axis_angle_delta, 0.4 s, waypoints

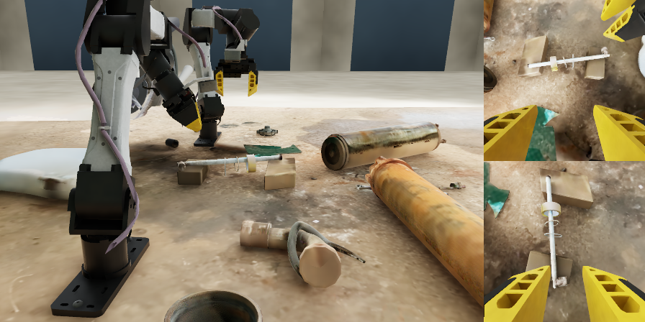R 55 -19 146, 55 8 -83, 19 -98 3, 36. L 128 162 205, 6 -59 -80, -99 -11 1, 66. Camera 251 -934 330, -9 95 -28, 100 10 0

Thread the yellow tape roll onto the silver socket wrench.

done
